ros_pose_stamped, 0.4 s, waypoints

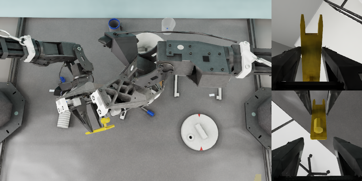R -36 42 266, -27 48 -84, 39 -74 -55, 37. L -61 97 171, -92 -32 -21, 39 -76 -53, 27. Camera -145 -12 810, 28 1 -96, 2 -100 0
right_pose: {position: {x: -0.0355, y: 0.0417, z: 0.2663}, orientation: {x: -0.930, y: -0.231, z: 0.075, w: 0.275}}
right_gripper: {position: 0.0374}
left_pose: {position: {x: -0.0609, y: 0.0973, z: 0.1713}, orientation: {x: -0.699, y: -0.342, z: 0.624, w: 0.073}}
left_gripper: {position: 0.0266}

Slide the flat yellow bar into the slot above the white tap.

right_pose: {position: {x: -0.0472, y: 0.0612, z: 0.2314}, orientation: {x: -0.934, y: -0.227, z: 0.075, w: 0.266}}
right_gripper: {position: 0.0317}
left_gripper: {position: 0.0000}
